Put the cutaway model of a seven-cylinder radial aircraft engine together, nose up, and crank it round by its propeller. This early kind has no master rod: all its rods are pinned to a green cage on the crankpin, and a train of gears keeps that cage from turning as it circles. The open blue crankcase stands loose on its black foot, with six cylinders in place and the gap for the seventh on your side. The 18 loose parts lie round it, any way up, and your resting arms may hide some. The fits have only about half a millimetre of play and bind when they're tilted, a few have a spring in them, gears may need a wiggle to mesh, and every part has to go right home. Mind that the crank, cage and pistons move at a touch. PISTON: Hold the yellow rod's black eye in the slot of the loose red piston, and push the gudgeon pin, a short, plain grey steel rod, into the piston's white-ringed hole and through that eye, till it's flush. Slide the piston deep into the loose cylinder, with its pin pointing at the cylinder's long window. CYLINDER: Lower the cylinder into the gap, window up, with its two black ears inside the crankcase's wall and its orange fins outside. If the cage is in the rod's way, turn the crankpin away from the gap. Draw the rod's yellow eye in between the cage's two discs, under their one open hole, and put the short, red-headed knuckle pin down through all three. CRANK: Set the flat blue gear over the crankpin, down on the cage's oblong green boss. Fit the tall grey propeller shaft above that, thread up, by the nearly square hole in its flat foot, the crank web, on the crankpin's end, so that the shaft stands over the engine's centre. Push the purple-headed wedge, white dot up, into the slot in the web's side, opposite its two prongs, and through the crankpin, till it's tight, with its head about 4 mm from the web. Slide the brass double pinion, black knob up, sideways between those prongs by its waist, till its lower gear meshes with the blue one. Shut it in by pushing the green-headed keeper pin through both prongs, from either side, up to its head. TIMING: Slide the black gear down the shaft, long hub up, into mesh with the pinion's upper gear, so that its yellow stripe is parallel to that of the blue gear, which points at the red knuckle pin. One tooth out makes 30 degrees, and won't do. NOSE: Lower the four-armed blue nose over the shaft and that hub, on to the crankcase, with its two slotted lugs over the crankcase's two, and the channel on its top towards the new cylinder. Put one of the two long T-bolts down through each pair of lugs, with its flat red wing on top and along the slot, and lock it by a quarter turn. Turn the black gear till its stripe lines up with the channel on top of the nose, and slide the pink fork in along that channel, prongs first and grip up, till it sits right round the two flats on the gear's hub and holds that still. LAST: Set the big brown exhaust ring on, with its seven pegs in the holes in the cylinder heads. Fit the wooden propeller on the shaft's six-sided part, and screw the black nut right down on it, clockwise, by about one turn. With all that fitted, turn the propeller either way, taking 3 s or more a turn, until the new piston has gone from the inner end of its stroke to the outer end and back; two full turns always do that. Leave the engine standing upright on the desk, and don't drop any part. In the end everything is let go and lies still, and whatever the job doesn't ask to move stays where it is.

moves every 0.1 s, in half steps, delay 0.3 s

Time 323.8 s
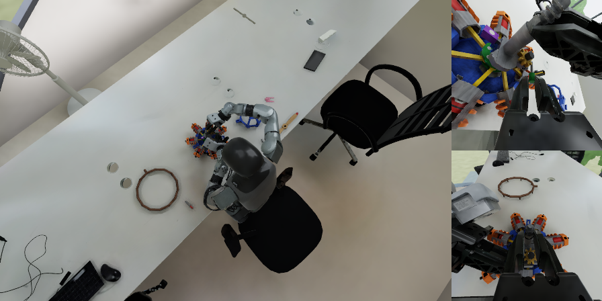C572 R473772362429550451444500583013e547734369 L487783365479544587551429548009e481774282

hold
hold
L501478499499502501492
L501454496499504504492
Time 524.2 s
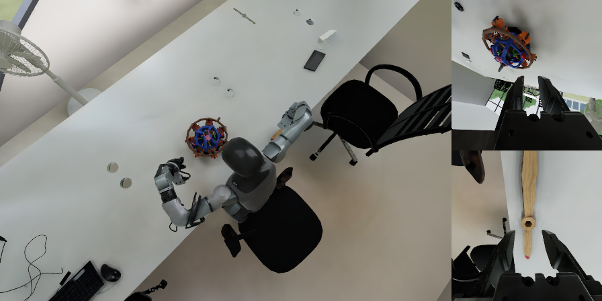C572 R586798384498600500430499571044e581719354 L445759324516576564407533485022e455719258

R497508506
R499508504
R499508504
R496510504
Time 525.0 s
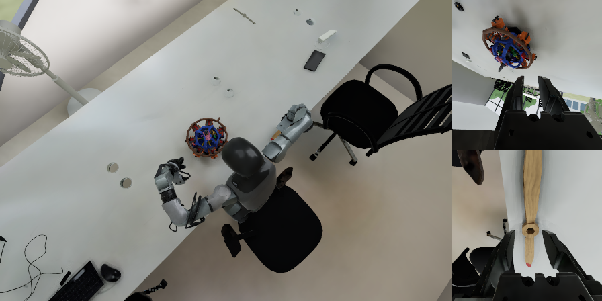C572 R586803384499600500430499571044e582723354 L445759324516576564407533485022e455719258

R497506506
R497506506
R497506506
R497506506
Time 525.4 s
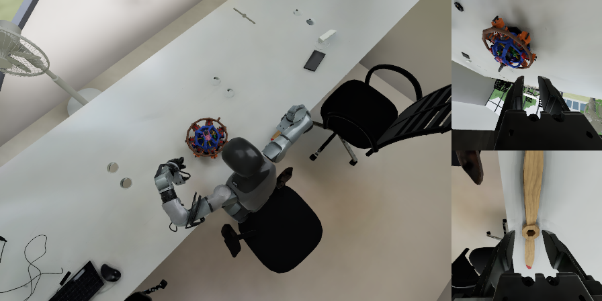C572 R586804384499600500430499571044e583724354 L445759324516576564407533485022e455719258

R497508506501502501500
R497508506
R497504506
R499500504
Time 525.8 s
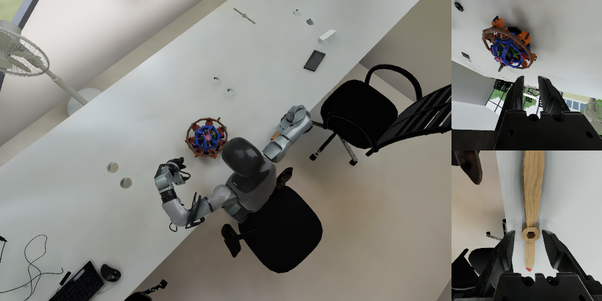C572 R586805384499600500430499571044e583725354 L445759324516576564407533485022e455719258

R499500504
R499500504
R497500503
R496498504
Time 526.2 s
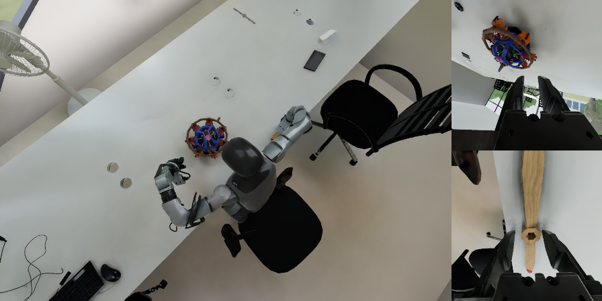C572 R586806384499600500431499572044e583726354 L445759324516576564407533485022e455719258

R497498503
R497498503
hold
R500500500500500500460
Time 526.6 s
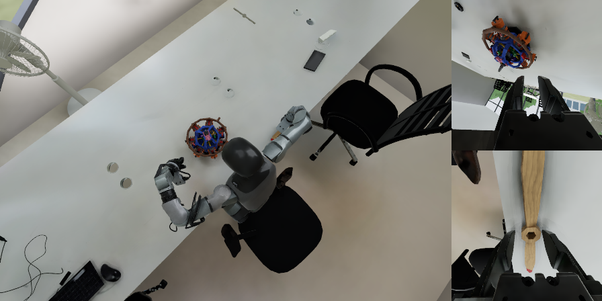C572 R586806384499600501431499572044e583726354 L445759324516576564407533485022e455719258

R500500500500500500460
R500500500500500500470
R500500500500500500471
R500500500500500500471
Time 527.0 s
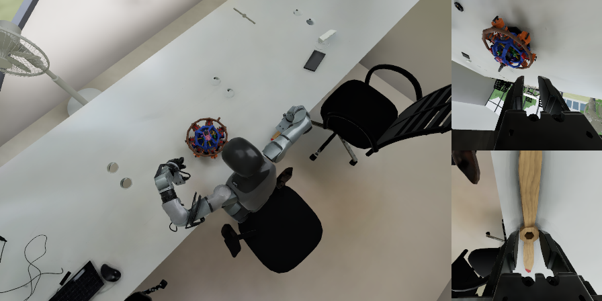C572 R586806384499600501431499572030e583725354 L445759324516576564407533485022e455719258

R500500500500500500471
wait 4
R499476499
R499450499
R484432496501496501490
R467434494500494506490
R460436490499492504490
R461440485496494504490
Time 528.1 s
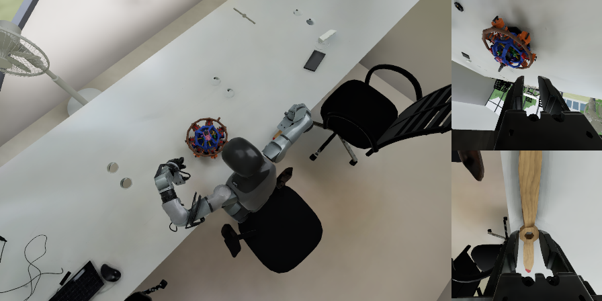C572 R587798385501600502429500571030e581719354 L445759324516576564407533485022e455719258

R463440484496492504490
R464440482496494504490
R461440483497492503490
R459440483497492503490
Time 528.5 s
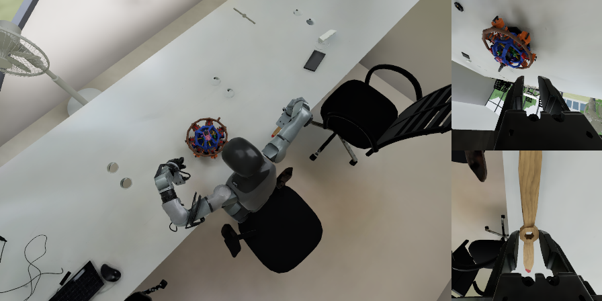C572 R581786385500600502425499566030e575707354 L445759324516576564407533485022e455719258

R449438479496488502490
R447436469493486496490
R451446456490484488490
R451458447485484483490
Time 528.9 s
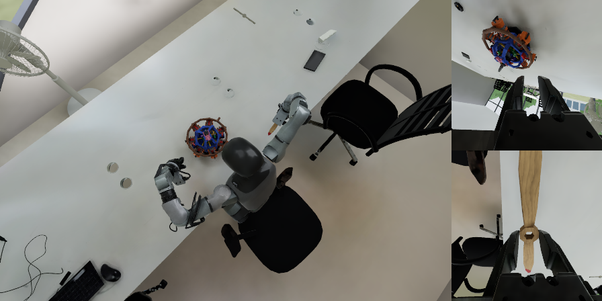C572 R568773386493600506420491559030e574701349 L445759324516576564407533485022e455719258

R437466451487480485490
R410460461493474493490
R388462473499470499490
R376464476501468501490
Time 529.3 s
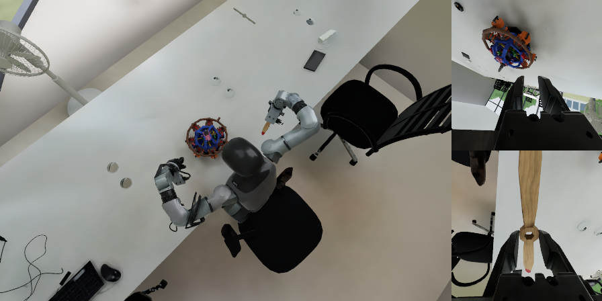C572 R558762380499600502412498548030e583705344 L445759324516576564407533485022e455719258

R375474475500468503490
R376480476500468503490
R376490476503468503490
R379494479503468503490
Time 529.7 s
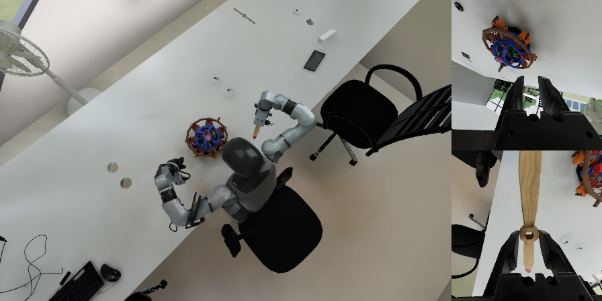C572 R538758375500600500405500530030e578708352 L445759324516576564407533485022e455719258

R381498480506470503490
R386506483504472501490
R389516483501472499490
R385510484503472500490
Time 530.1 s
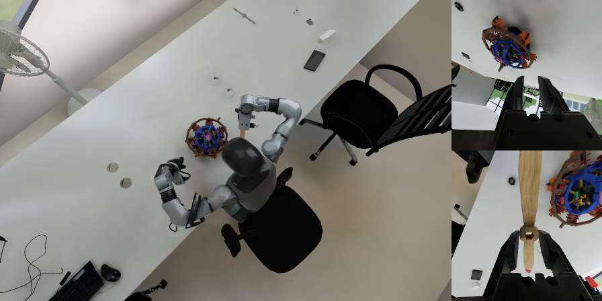C572 R516757370498600499400498509030e564712363 L445759324516576564407533485022e455719258

R379504484503470503490
R381502483504470504490
R389500486503472506490
R399494487503474506490
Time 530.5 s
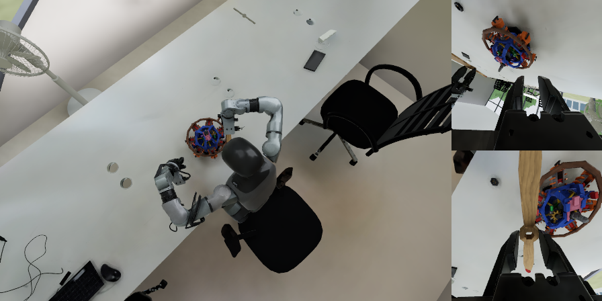C572 R497761366501600498400501491030e544715367 L445759324516576564407533485022e455719258

R411490489503478506490e416490461
R419488489503478506490
R448488494502486504490
R473488494500494506490
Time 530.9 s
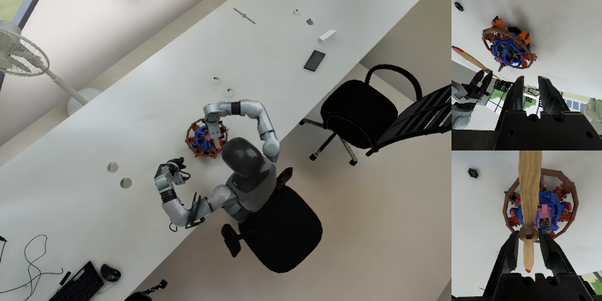C572 R480763363501600499403501475030e528717364 L445759324516576564407533485022e455719258

R489484497
R490486490
R488486489502494504490
R488486489500494503490
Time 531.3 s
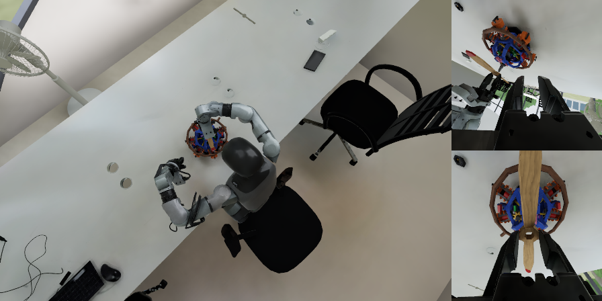C572 R475763364501600500404500472030e521717360 L445759324516576564407533485022e455719258

R491488492
R494492494
R497494497
hold
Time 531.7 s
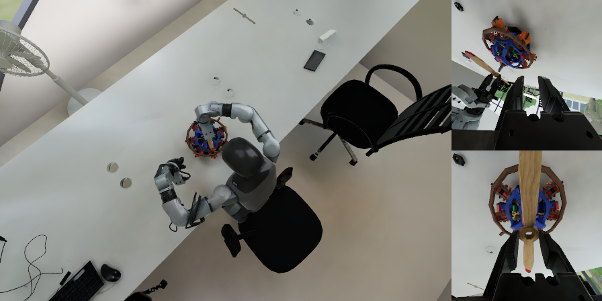C572 R474762363500600500405500470030e520716360 L445759324516576564407533485022e455719258

hold
hold
hold
R500504500
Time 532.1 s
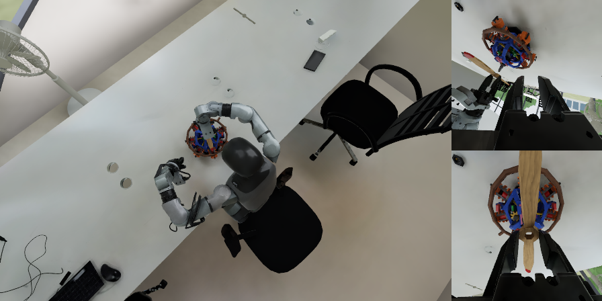C572 R473761363499600500405499469030e520716360 L445759324516576564407533485022e455719258

R501506501
R501510501500502500490
R501512501
R504516504499504499490e501488499
R506516506e501486499
R507516504
R507514504
R504508504
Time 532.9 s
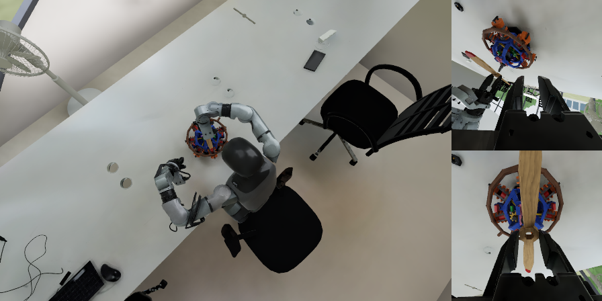C572 R473762362498600499405498470030e520715360 L445759324516576564407533485022e455719258

R503506503
R503506503
R503506503
R503506503
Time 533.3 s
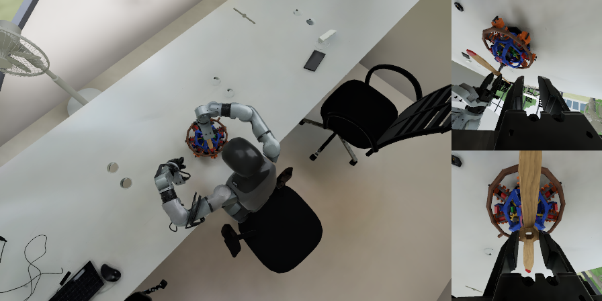C572 R473764363499600499404498471030e520714359 L445759324516576564407533485022e455719258

R503504503
R501504501
hold
hold
hold
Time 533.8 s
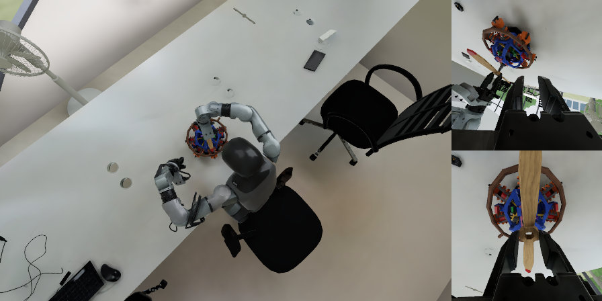C572 R474764363499600499404499471030e520715360 L445759324516576564407533485022e455719258

hold
R500504500
R500506500
R500508500
R500508500
R500508500
R500510500e498488496
R501510499e497486494
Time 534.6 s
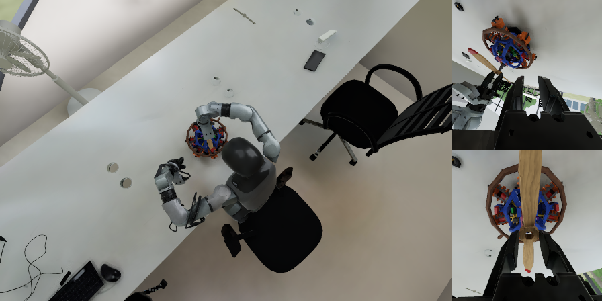C572 R474765363499600498404498471030e520715360 L445759324516576564407533485022e455719258

R503510500
R501508499
R500506500499500501490
R500508500
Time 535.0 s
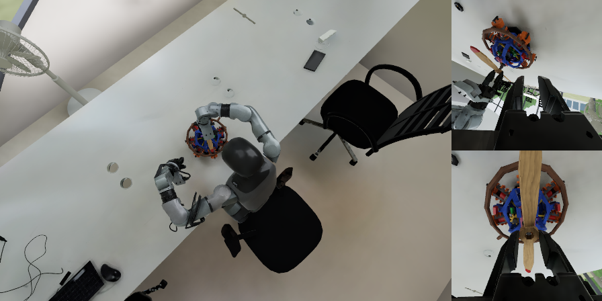C572 R474767363499600499404499471030e520714359 L445759324516576564407533485022e455719258

R500508500
R501508501
R501508501e497492494
R501510501e496492493
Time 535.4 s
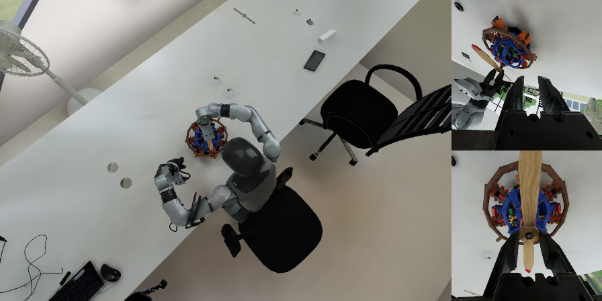C572 R474768363498600498404498472030e520714359 L445759324516576564407533485022e455719258

R503508500
R500508500
R500506500
R501508501
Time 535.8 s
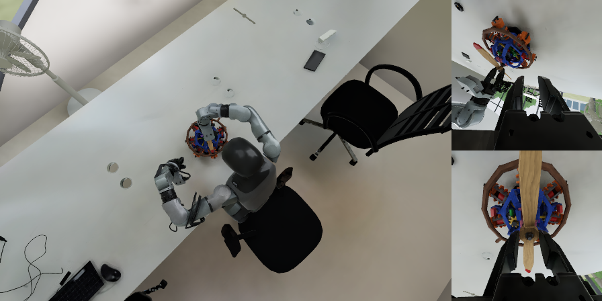C572 R474770363498600498404498472030e519714359 L445759324516576564407533485022e455719258

R501508501
R501510501
R501510501
R500510500
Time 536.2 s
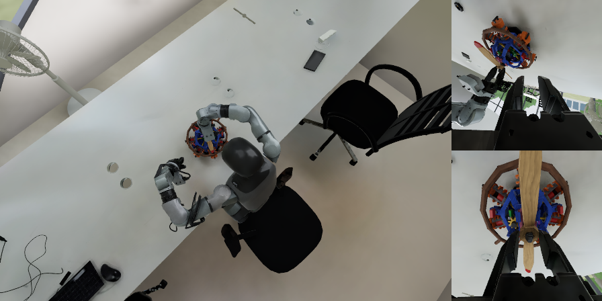C572 R474771363498600497404497471030e519714359 L445759324516576564407533485022e455719258

R500508500
R500506500
R501506501
R501504501
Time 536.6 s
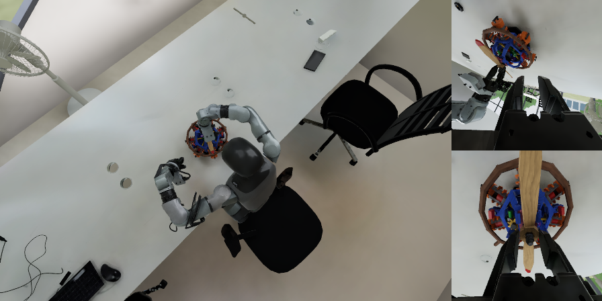C572 R474772363498600497404497471030e519715359 L445759324516576564407533485022e455719258

R500504500
R500500500
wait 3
R500500500500500500514
R500500500500500500506
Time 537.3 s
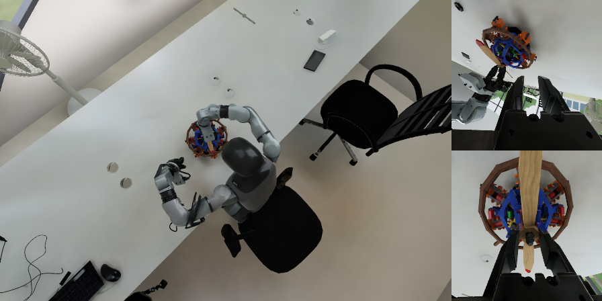C572 R474772363498600497404498471030e519715359 L445759324516576564407533485022e455719258

hold
hold
hold
hold
hold
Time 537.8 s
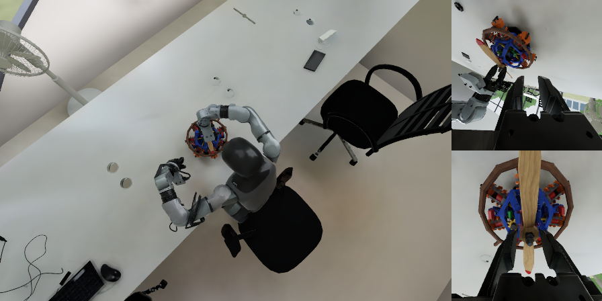C572 R474772363498600497404498471036e519715359 L445759324516576564407533485022e455719258

R500500500500500500504
hold
hold
hold
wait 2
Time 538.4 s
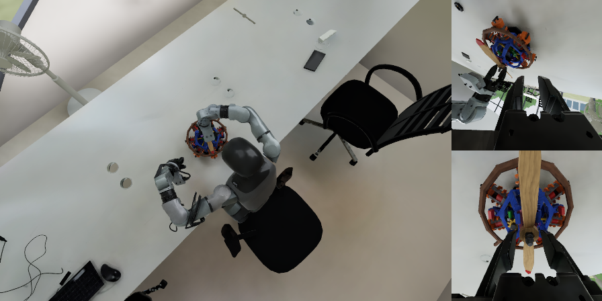C572 R474772363498600497404498471039e519714359 L445759324516576564407533485022e455719258

R500484500
R501470501
R500456503
R499452499
R497466497
R497482497
R497492497
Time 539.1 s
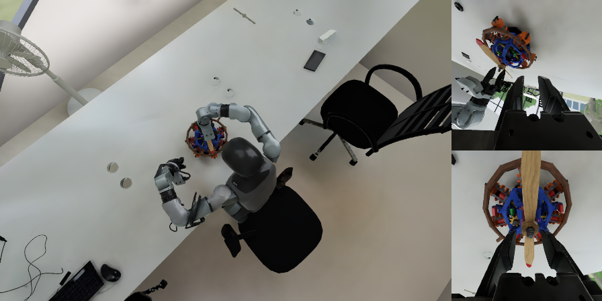C572 R474767363499600499404499471039e519713358 L445759324516576564407533485022e455719258

R498494496
R498494496
R498494496
R497496497
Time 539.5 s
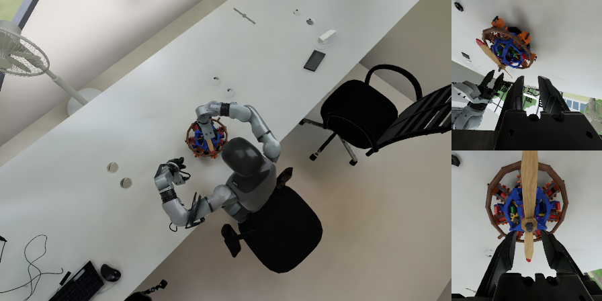C572 R474766364499600498404498472039e520712358 L445759324516576564407533485022e455719258

hold
hold
hold
R520492488501492501500
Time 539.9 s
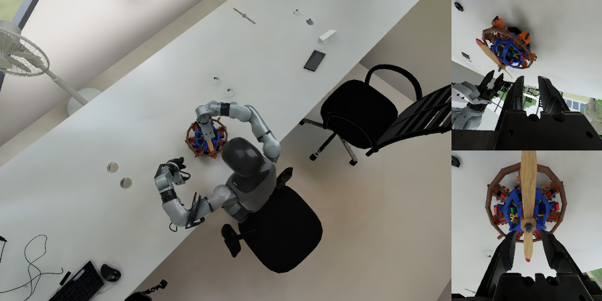C572 R474765363498600498404498472039e520711358 L445759324516576564407533485022e455719258

R539486476503484503500
R560484466506476503500
R566490460506474500500
R568490460504472501500
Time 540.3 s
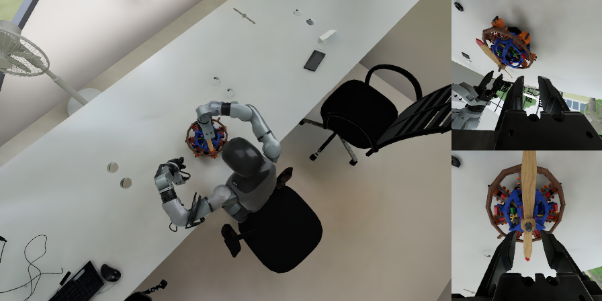C572 R476762362496600497405495468039e523709359 L445759324516576564407533485022e455719258

R567490459504470501500
R577488460506464503500
R584486458509458503500
R590488461509454503500
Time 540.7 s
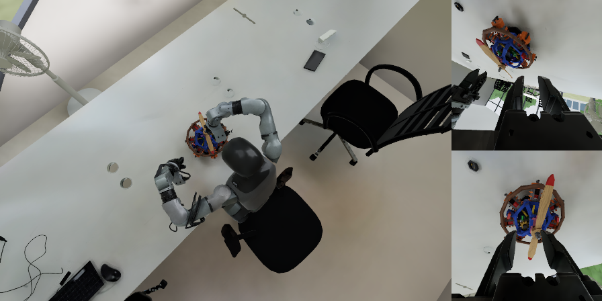C572 R487758356493600499411494454039e535701361 L445759324516576564407533485022e455719258

R588492460509450503500
R584496464507450504500
R581498467507450504500
R579510473509450503500
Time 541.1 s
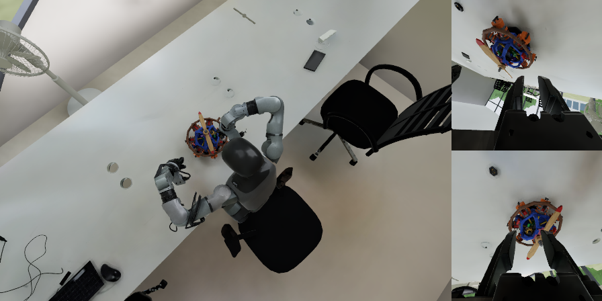C572 R501754350489599502424493435039e550699361 L445759324516576564407533485022e455719258

R577522477509448503500
R573538481509450503500
R570546484509452503500
R566560489508456500500
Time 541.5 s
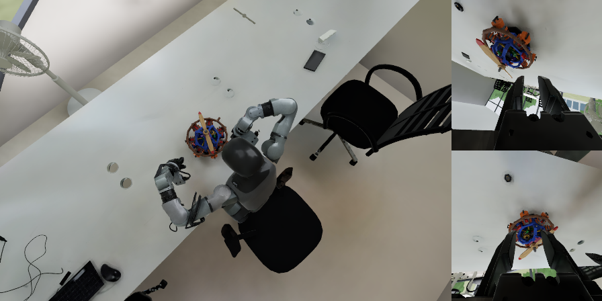C572 R514753346482598503445492417039e564701359 L445759324516576564407533485022e455719258

R562568493508456500500
R551576496507462498500
R544580500506468497500
R533584503500474494500
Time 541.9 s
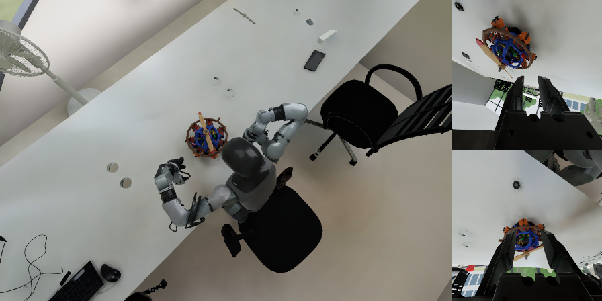C572 R524761344476597502468494406039e574707356 L445759324516576564407533485022e455719258

R521558504498484496500
R511530500498492496500
R507512496
R508510491
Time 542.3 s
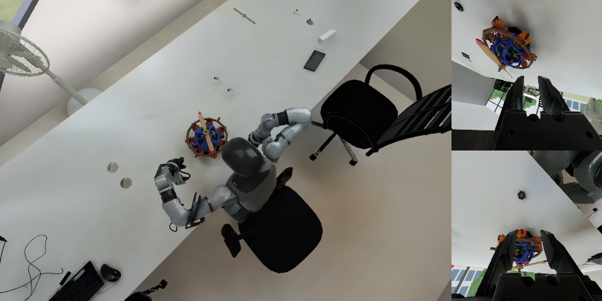C572 R529773346476597501482497402039e578710354 L445759324516576564407533485022e455719258

R508508491
R510508490
R508506491
R506504494
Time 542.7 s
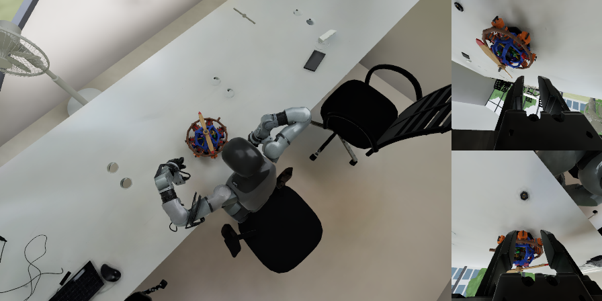C572 R529774346476597501482497402039e578710354 L445759324516576564407533485022e455719258

R503502497
hold
hold
R507486501490500493500
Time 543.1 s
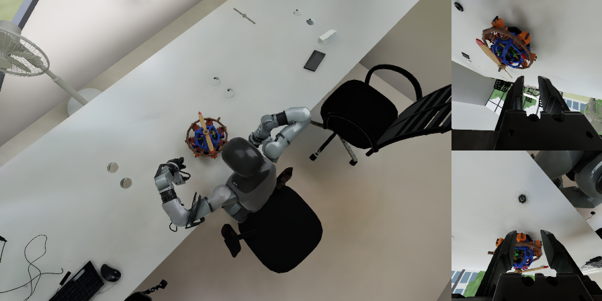C572 R530774345477597500483496402039e577710354 L445759324516576564407533485022e455719258

R513474501478502488500
R514454497469504487500
R512444487463504487500
R508438480463500492500
R505438474466498495500
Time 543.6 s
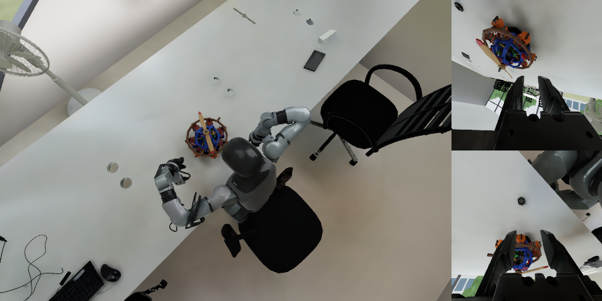C572 R531771345482598491482488402039e577709355 L445759324516576564407533485022e455719258

R502458483479498499500
R500476489489500500500
R498490496
R496494499
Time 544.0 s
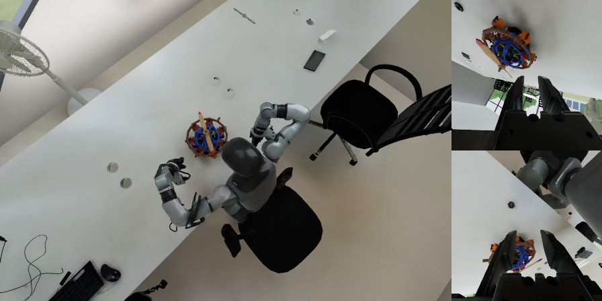C572 R533762342487595473481471406039e576708355 L445759324516576564407533485022e455719258

R494494500
R494494500
R497496500
hold
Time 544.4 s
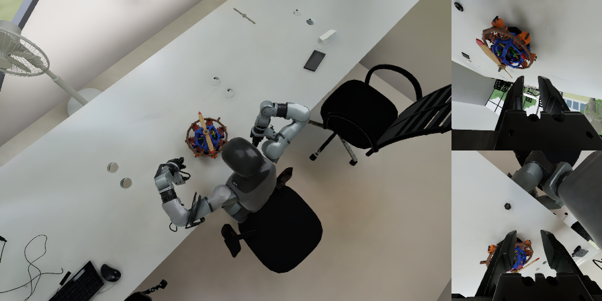C572 R533762341487595472481470407039e576708355 L445759324516576564407533485022e455719258

hold
hold
hold
R500520506506498503500
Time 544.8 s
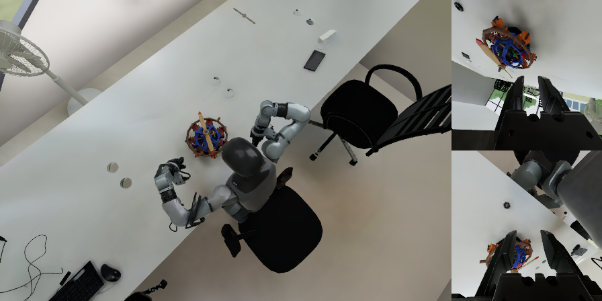C572 R532761341486595471481469407039e576708355 L445759324516576564407533485022e455719258

R502540507511494505500
R503560508516492507500
R503568508517490508500
R503574508519490509500
R502578510520490511500
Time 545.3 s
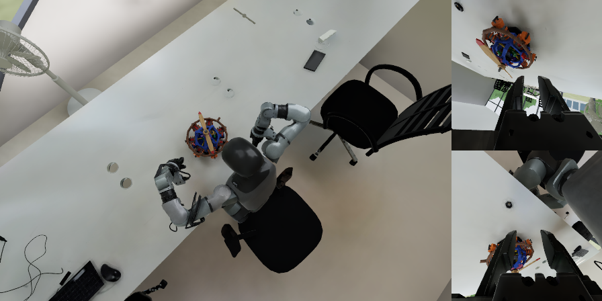C572 R533766342485596476484473405039e577709354 L445759324516576564407533485022e455719258

R502578510520488511500
R500578508520488511500
R499576507520486511500
R497574506522488512500
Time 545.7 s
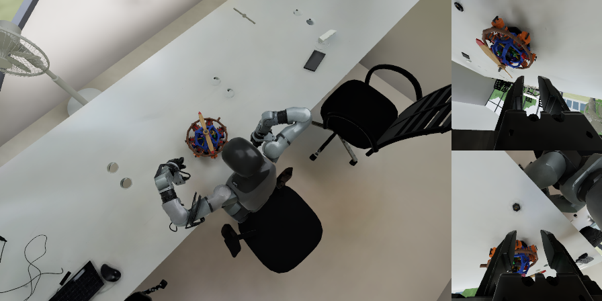C572 R534779344481597485488483402039e577710355 L445759324516576564407533485022e455719258

R497568506519490512500
R497562509519492512500
R496536507512496508500
R496514502504498507500e500514503
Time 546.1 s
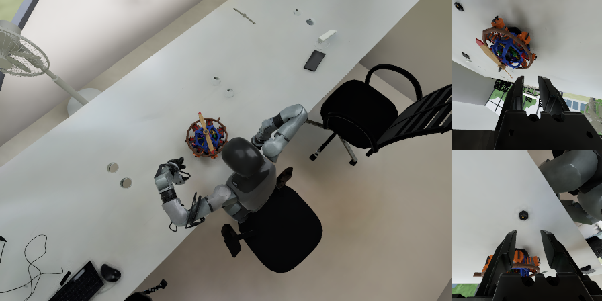C572 R535793346478597495497494400039e573713359 L445759324516576564407533485022e455719258

Re510506496
R498498496
R496496496
R501498493
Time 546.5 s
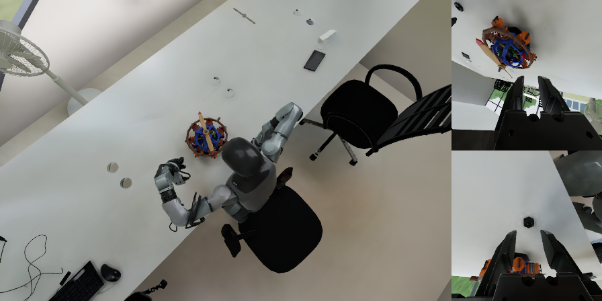C572 R535798347475597500498499400039e570716362 L445759324516576564407533485022e455719258

R503500491
R503500491
R503500494
R501500496
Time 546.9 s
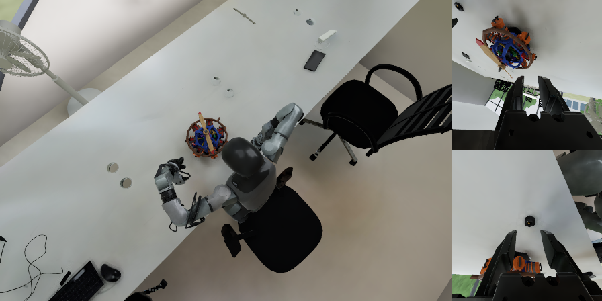C572 R534797347474597500499500400039e570716362 L445759324516576564407533485022e455719258

hold
hold
hold
hold
